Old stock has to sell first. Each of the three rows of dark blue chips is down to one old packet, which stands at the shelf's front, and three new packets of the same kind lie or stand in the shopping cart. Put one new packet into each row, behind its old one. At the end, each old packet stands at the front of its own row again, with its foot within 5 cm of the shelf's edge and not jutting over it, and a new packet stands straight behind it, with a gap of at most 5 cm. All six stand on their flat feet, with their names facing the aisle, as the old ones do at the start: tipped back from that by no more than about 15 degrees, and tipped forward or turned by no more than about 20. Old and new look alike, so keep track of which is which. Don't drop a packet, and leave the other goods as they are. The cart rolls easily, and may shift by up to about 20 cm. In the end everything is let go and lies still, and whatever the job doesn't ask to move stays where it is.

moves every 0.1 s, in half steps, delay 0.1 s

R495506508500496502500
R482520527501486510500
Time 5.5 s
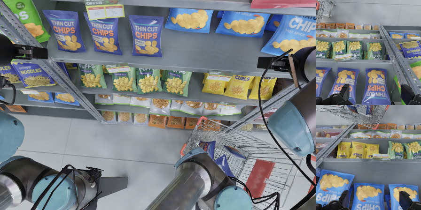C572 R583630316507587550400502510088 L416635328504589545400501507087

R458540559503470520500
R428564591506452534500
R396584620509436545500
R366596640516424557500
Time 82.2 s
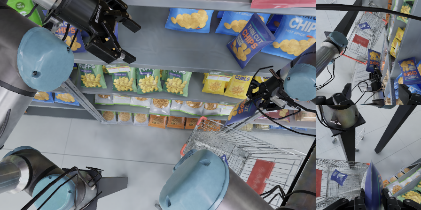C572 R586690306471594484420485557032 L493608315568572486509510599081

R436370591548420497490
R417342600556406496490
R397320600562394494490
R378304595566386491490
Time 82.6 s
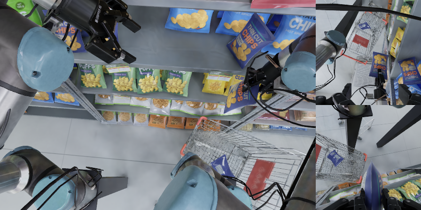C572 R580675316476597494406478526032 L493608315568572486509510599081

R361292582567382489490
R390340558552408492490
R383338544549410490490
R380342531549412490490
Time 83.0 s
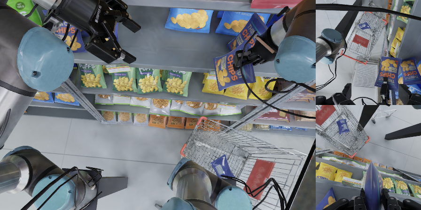C572 R566653327479597509405481476032 L493608315568572486509510599081

R375338521549410488490
R376344511547414489490
R392364502541426489490
R416398498531444492490
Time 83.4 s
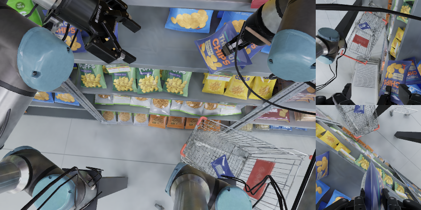C572 R552634330478595521420494441032 L493608315568572486509510599081

R444434496520464495490
R468462496512480497490
R482482497506490500490
R492492499
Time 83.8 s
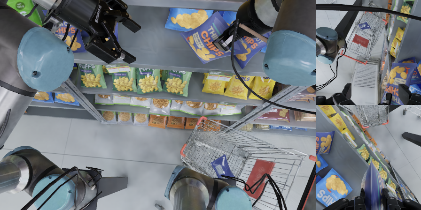C572 R544624330476593527432503427032 L493608315568572486509510599081

R496496498
hold
hold
hold
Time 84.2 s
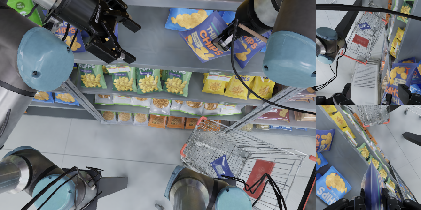C572 R543623330476593527433504426032 L493608315568572486509510599081

hold
R488498495496494498490
R452490477485474493490
R406478453475446484490
R366466423464418474490
R346456399458400469490
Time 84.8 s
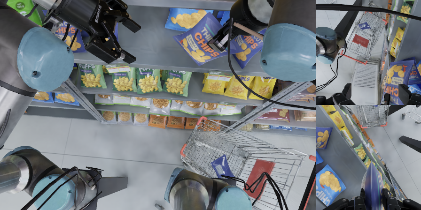C572 R538622328476595520441502420032 L493608315568572486509510599081

R352454388458396469490
R381460400466412472490
R421472427476438480490
R453482455485462487490
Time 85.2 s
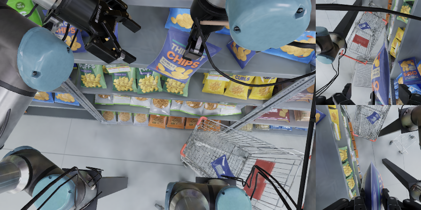C572 R521616316484599496476492403032 L493608315568572486509510599081

R476492478493480492490
R489496491496490496490
R496500496
hold
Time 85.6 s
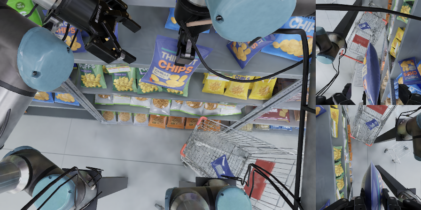C572 R516615312489599490488488401032 L493608315568572486509510599081

hold
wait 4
L504510500498500496500
L510520497496500494500
L516530497493500492500
